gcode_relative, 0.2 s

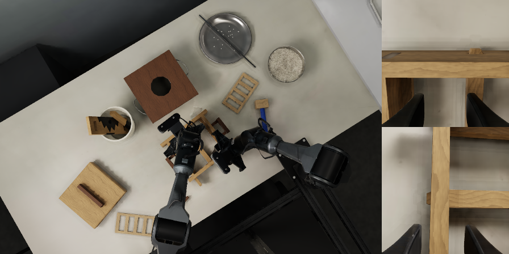R 213 -50 45, 2 47 -88, 99 10 8, 33. L 328 29 67, 12 4 -99, 12 -99 -2, 33. Camera 247 52 1331, 8 -5 -100, -52 -86 0

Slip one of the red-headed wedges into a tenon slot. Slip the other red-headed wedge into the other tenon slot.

T1 G91 G1 X-0.6 Y-2.1 Z1.6 A0.2 B-0.1 C0.0 S34.0
T2 G91 G1 X-7.3 Y5.6 Z18.8 A-1.1 B-1.2 C-2.9 S33.8
